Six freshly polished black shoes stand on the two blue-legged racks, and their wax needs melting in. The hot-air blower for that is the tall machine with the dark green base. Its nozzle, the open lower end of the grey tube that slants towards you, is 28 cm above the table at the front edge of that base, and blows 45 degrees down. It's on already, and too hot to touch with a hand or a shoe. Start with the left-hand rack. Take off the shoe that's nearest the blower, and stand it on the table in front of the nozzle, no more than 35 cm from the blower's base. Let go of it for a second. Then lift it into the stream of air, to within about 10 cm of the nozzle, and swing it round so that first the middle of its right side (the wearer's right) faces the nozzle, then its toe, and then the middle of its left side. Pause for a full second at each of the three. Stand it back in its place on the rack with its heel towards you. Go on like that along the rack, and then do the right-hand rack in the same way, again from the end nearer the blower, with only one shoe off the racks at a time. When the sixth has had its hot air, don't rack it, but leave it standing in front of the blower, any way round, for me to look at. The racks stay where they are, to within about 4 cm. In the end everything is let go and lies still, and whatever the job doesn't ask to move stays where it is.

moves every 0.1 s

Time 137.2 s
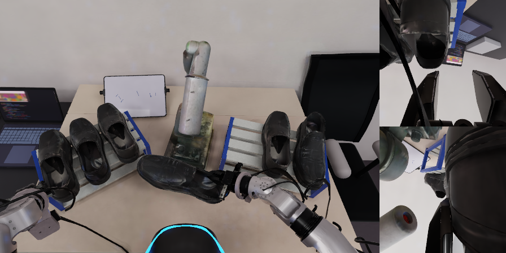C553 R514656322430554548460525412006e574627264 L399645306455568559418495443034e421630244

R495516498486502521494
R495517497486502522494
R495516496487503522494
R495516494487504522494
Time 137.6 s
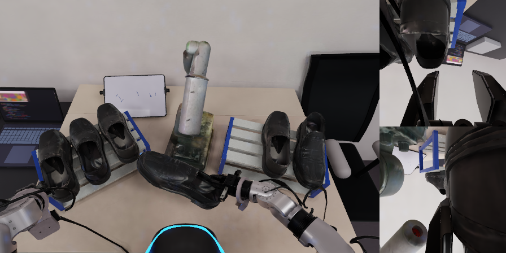C553 R513663322420542543452499412006e574631265 L399645306455568559418495443034e421630244

R494515493487504522494
R495515492488504523494
R496514490488504523494
R496513488488504523494
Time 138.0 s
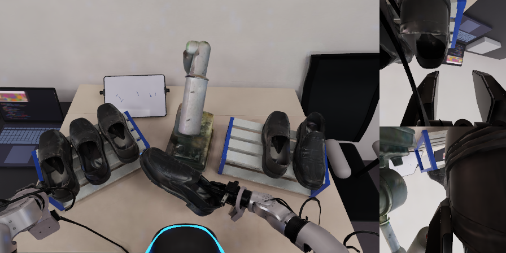C553 R512669320415530543450477417006e575636266 L399645306455568559418495443034e421630244

R496512487488504522494
R496512485488504523494
R498513483488505522494
R498511481488505522494
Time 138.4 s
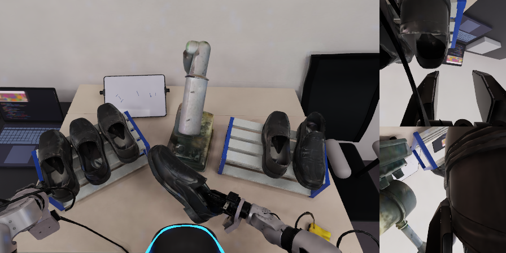C553 R512674316413516546452454425006e575642266 L399645306455568559418495443034e421630244

R497510480488505522494
R495509477488504523494
R495508475489504523494
R496507474489505523494
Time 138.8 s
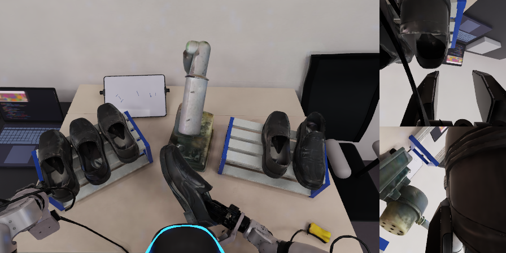C553 R513679311415503553458434437006e575649264 L399645306455568559418495443034e421630244

R496505473489505522494
R495501480492502516494
R495501481493501513494
R494502481494501513494e499513488
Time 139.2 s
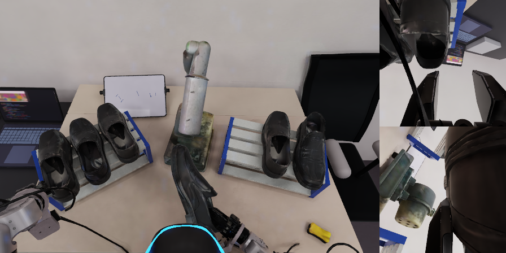C553 R514682306421494561466422448006e575655260 L399645306455568559418495443034e421630244

R494504478493501514494e498515486
R494499484496499510494
R495497487498498508494
R495500486497499508494
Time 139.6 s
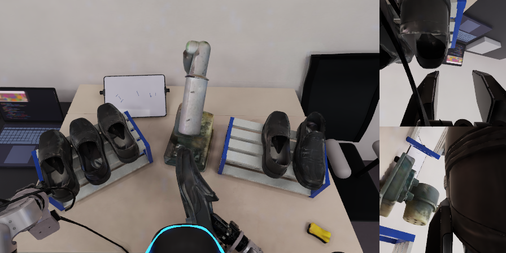C553 R514683303423490564470417452006e574658257 L399645306455568559418495443034e421630244

R494502485496499509494
R494502484496499509494
R494502484496499508494
R495501485496498507494
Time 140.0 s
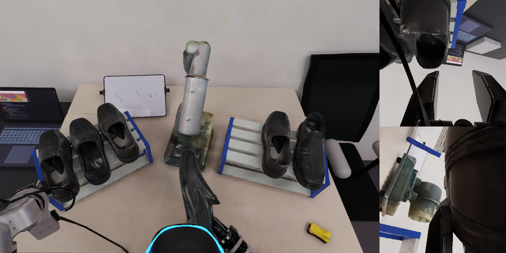C553 R514685301426488567474415455006e574661256 L399645306455568559418495443034e421630244

R494499488497497506494
R494498489498497505494
R494499489498497504494
R493498489498497504494
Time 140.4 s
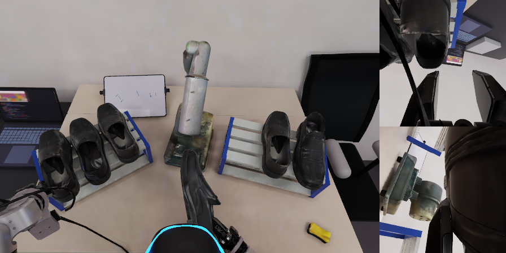C553 R514685301427487567474414456006e573661255 L399645306455568559418495443034e421630244

R493498489498496504494
R493497491499496504494
R495497494500497503494
R498499496
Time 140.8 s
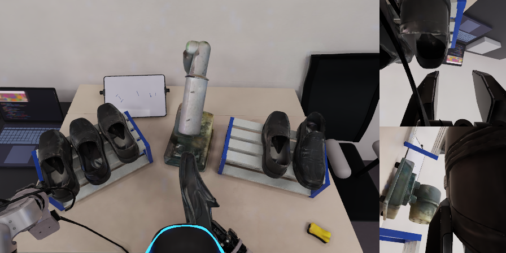C553 R513685299426486565478413456006e573662255 L399645306455568559418495443034e421630244

R499499498
hold
hold
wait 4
R497498511494498500494
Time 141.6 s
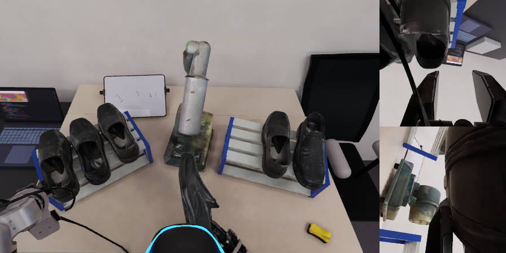C553 R512684299425486564479413456006e573661256 L399645306455568559418495443034e421630244

R494496522489495500494
R492495526482494501494
R491495522479493502494
R490493516476492503494
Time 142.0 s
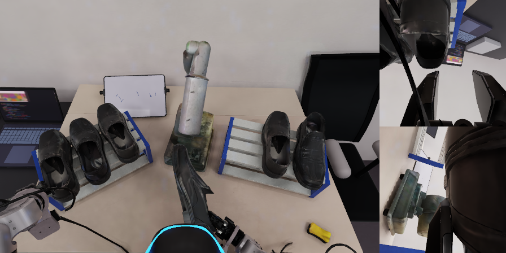C553 R509682306419497559482406471006e575654261 L399645306455568559418495443034e421630244

R489491514476492503494
R489488511476493503494
R489486509476493503494
R490483508476493503494
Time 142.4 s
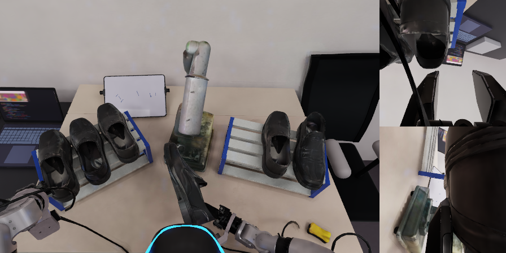C553 R505678309413512549484401495006e575646265 L399645306455568559418495443034e421630244

R491481507476492503494
R494479507476493503494
R497477509476494503494
R501475511476495503494
